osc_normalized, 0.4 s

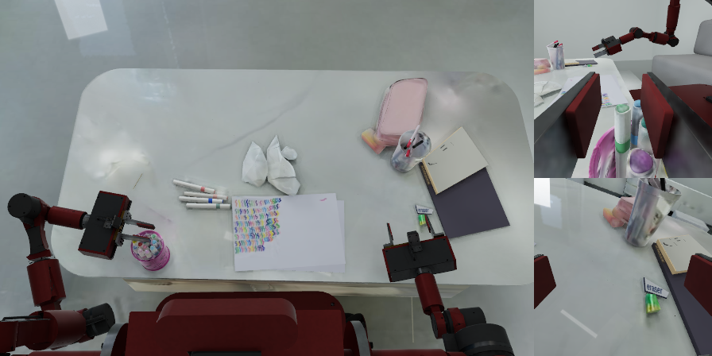R 394 -417 102, 93 2 -36, 12 -95 28, 92. L 363 251 145, -20 -98 0, -98 20 0, 28. Camera -40 -41 1319, 43 -1 -90, -1 -100 0

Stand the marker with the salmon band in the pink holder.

[0.000, 0.000, 0.000, 0.000, 0.000, 0.000, -0.99, -0.001, -0.004, 0.073, 0.015, 0.002, 0.002, 0.43]
